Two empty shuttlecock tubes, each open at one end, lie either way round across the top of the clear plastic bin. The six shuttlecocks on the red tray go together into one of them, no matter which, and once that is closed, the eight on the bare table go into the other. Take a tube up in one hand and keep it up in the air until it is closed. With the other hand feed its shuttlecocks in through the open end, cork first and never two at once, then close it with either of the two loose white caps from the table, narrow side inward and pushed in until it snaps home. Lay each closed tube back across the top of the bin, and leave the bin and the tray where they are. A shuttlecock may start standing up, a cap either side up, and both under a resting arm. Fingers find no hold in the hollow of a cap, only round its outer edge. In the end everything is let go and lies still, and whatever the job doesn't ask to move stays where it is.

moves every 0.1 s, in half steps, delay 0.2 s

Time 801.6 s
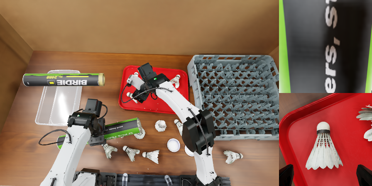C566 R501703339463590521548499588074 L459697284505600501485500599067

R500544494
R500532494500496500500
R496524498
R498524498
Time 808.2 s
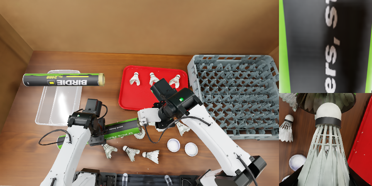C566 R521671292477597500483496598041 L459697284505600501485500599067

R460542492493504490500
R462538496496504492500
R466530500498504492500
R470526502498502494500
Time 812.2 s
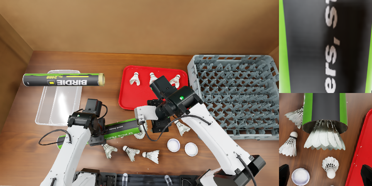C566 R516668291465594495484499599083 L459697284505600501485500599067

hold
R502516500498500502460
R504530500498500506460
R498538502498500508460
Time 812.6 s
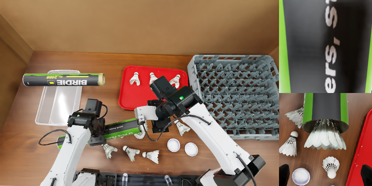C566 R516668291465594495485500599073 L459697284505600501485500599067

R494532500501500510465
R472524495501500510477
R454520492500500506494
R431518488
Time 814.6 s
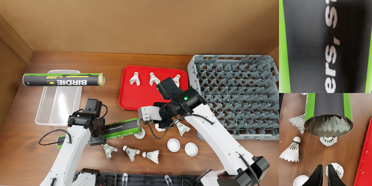C566 R517670290456589491485503599008 L459697284505600501485500599067

R496494502
R498496500
hold
hold
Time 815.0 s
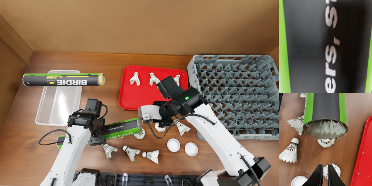C566 R516669291455589493485501599008 L459697284505600501485500599067

R498506530500516496540
R497510560498530494540
R497514556498528492540
R502532568493538488526
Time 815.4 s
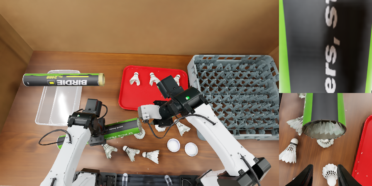C566 R516667293454589495487499599038 L459697284505600501485500599067

R504540580491544486514
R506534568493538488500
R510538572491542488500
R508538580493546488500
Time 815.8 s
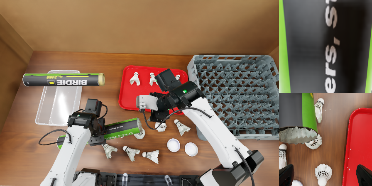C566 R514669303456590502504500600073 L459697284505600501485500599067

R509540598495554488500
R515548599493558486500
R517550597493560488500
R521550599493562490500
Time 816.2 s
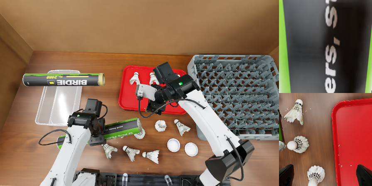C566 R514670313459591510522499598073 L459697284505600501485500599067

R523552597493562490500
R525552597496562492500
R527554595496562492500
R529554593496562494500
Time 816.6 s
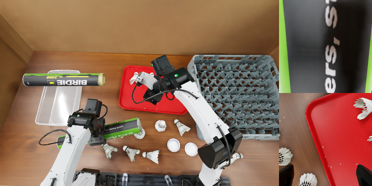C566 R515675329466592521550499587073 L459697284505600501485500599067

R531556593498562496500
R533558590498562496500
R537558586498562496500
R538560586500560498500
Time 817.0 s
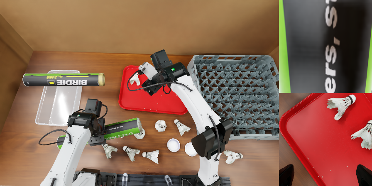C566 R517680342472591530571499570073 L459697284505600501485500599067

R540560584500560498500
R542562582500562500500
R544562582502562500500
R544562574502560500500
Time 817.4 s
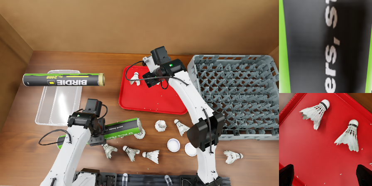C566 R519684355479590538587499550073 L459697284505600501485500599067

R539554554500546500500
R532560536498534498500
R525562527498524496500
R523568519496520494500
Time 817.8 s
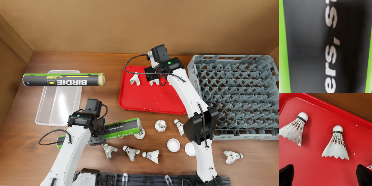C566 R522689362485589543595501532073 L459697284505600501485500599067

R523578511492516492500
R524584505487514491500
R524586503486514491500
R526584503487512491500
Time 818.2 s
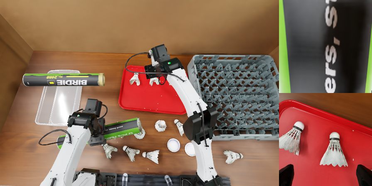C566 R522690366486588546596501526073 L459697284505600501485500599067

R524578505490512493500
R526574505490512493500
R526574501488512493500
R524572499487510491500
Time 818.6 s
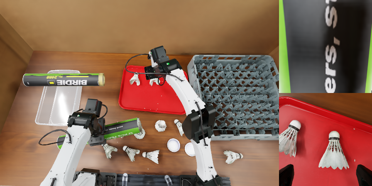C566 R523693367487588545597502525073 L459697284505600501485500599067

R522566499489510491500
R522560499492510492500
R522558499492510492500
R522558497490508493500
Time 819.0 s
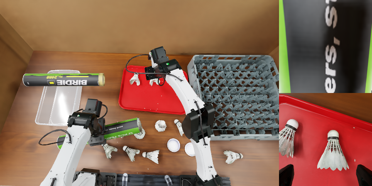C566 R523695367488589545597502524073 L459697284505600501485500599067

R518546497492508492500
R514534497494506494500
R508516498
R502504500
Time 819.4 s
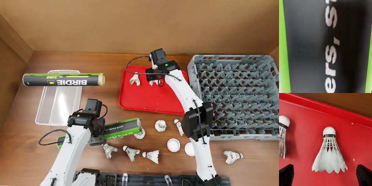C566 R525702367492591542598499520073 L459697284505600501485500599067

hold
hold
hold
hold
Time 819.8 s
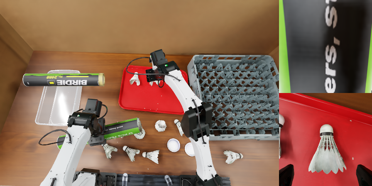C566 R526702367493591541598499519073 L459697284505600501485500599067

hold
R500524500
R502546500502498502500
R506560494
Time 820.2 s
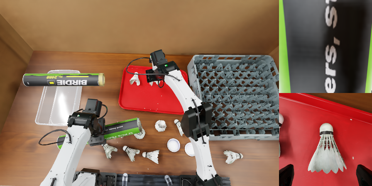C566 R526703367493591542598499519073 L459697284505600501485500599067

R506534492
R502516496
R498514498502496502500
R498518496
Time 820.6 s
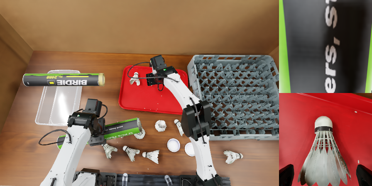C566 R527713366494591540598498519073 L459697284505600501485500599067

R498512498502494502500
R498514498502494502500
R500516496
R498512498
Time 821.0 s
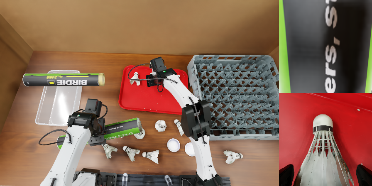C566 R527717366494591541598499519073 L459697284505600501485500599067

R498512496
R498514496
R498510496
R498504498
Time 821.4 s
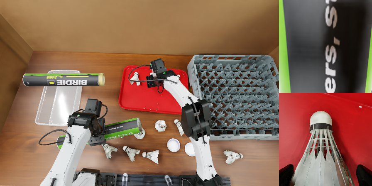C566 R527719366494591541598498519073 L459697284505600501485500599067

R496504496
R496504496
R496504496
R496500498
R496496500
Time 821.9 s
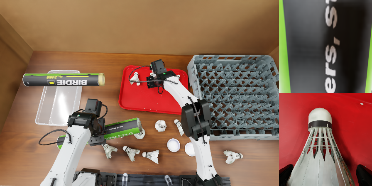C566 R528721366493591541598498520073 L459697284505600501485500599067

R498496500
R498496500
R500494500
R500494502
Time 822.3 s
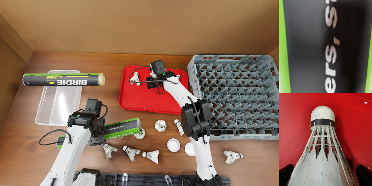C566 R527721365492591541598499521073 L459697284505600501485500599067

R500494502
R500494502
R500494502502500500464
R500494502502500500464
R500494500502500500483
R500492502500500500495
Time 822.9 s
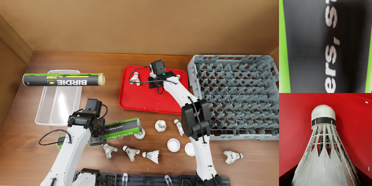C566 R527721365492591541598499521048 L459697284505600501485500599067

R500492502500500500495
R498488502502500500495
R495450512508500502505
R491412520512500503500
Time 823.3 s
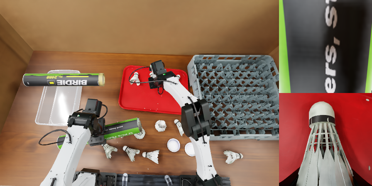C566 R527721365492591540598499521042 L459697284505600501485500599067

R490390501506490502500
R487374483502482500500
R482378469500472498500
R474388469504466500500
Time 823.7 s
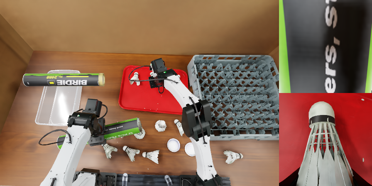C566 R528716363493593536597498523042 L459697284505600501485500599067

R473420483506472502500
R478446495506482504500
R478464503506490504500
R480470501506494504500
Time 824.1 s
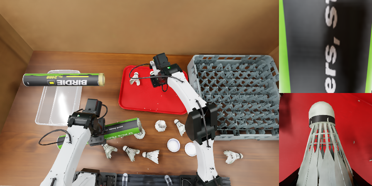C566 R528704358491594533594497535042 L459697284505600501485500599067

R482472503506494504500
R482472503506496504500
R482472503506496504500
R486476503506498502500
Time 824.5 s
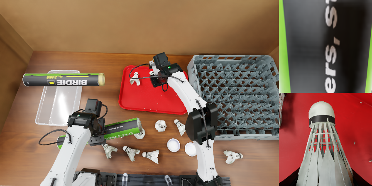C566 R528703358490594533593497537042 L459697284505600501485500599067

R490484501
R496490500
hold
hold
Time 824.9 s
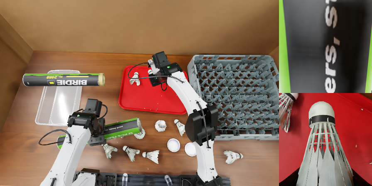C566 R526700358488593535592497538042 L459697284505600501485500599067

hold
R503488478498486496500
R502472456495470490500
R503464434493458488500
R500468424491450486500
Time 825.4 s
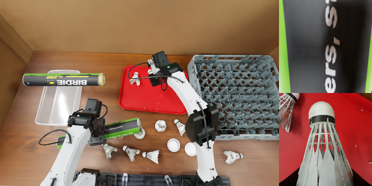C566 R526698357488593535591496541042 L459697284505600501485500599067

R502482416487446487500
R504492416485444485500
R506496414485444487500
R504494414487444489500
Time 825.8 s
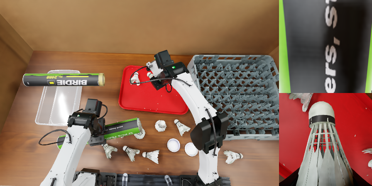C566 R527688346486594531579492560042 L459697284505600501485500599067

R505492412487444489500
R505490410487444491500
R507494410487442491500
R509496409486442491500
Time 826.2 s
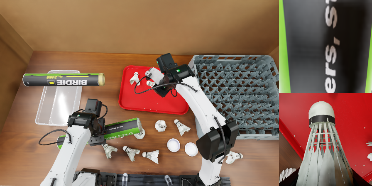C566 R529681334485596523560490579042 L459697284505600501485500599067

R509498407486442493500
R509498407486442495500
R511500407486442495500
R511500407486442497500
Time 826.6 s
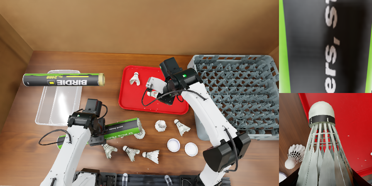C566 R531675319483598514533492594042 L459697284505600501485500599067

R507510436488458497500
R507512434488458499500
R512514423486456497500
R509516435486464497500
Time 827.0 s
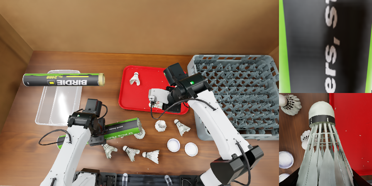C566 R533670309482598510512492599042 L459697284505600501485500599067

R483518439488466501500
R462530432486466501500
R439544437484474499500
R428548456486486499500
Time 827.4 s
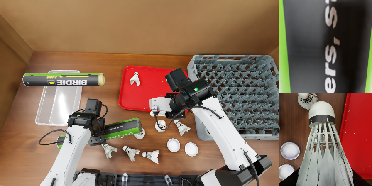C566 R532669299481598504491494599042 L459697284505600501485500599067

R426552472488496497500
R449554479484504495500
R457560484482508493500
R461558490484508493500
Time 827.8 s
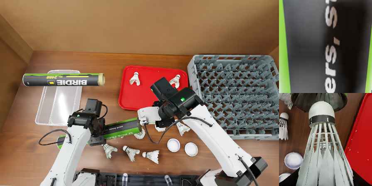C566 R522669293478598504481492598042 L459697284505600501485500599067

R459558490486506493500
R466554492486506491500
R472550493486506491500
R476546497488506493500
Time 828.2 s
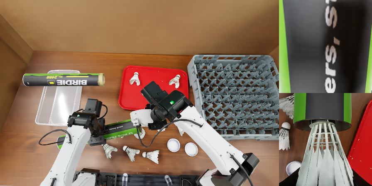C566 R514672291478598502482494598042 L459697284505600501485500599067

R478540501490506493500
R478538501492506494500
R478540501492506494500
R478540501492504492500
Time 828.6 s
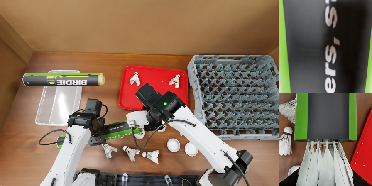C566 R512674290479598500483496598042 L459697284505600501485500599067

R486540501490504493500
R488538503492504492500
R492536502492504492500
R492534502492504492500
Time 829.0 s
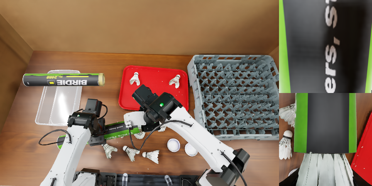C566 R510675290479598500483496598042 L459697284505600501485500599067

R494534504492504492500
R494536504492504494500
R496530502494502494500
R500518500496502496500
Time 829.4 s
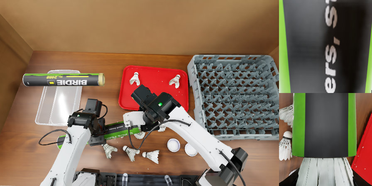C566 R509677290480598499484498599042 L459697284505600501485500599067

R502512496
R502508496
R502506496
R504508498
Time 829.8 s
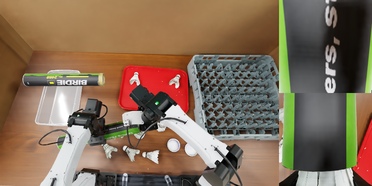C566 R508678291481598498485499599042 L459697284505600501485500599067

R504506498
R504506498
R502506498
R502504500
hold
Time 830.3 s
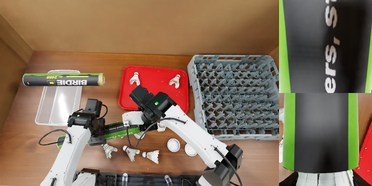C566 R508679290482598498485499599042 L459697284505600501485500599067

hold
hold
R500500500500500500540
R502500500500500500540
